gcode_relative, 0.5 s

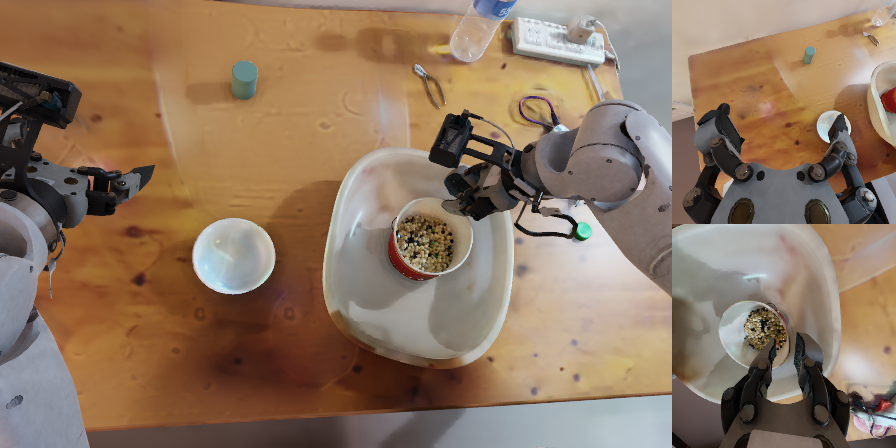R 475 -123 98, 11 43 -90, 88 -47 -12, 25. L 455 343 240, 78 -23 -58, -27 -96 2, 121. Camera 142 205 874, 34 -19 -92, -4 -98 18

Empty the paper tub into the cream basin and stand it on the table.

T1 G91 G1 X-0.7 Y1.0 Z-28.2 A0.2 B0.4 C-0.2 S12.6
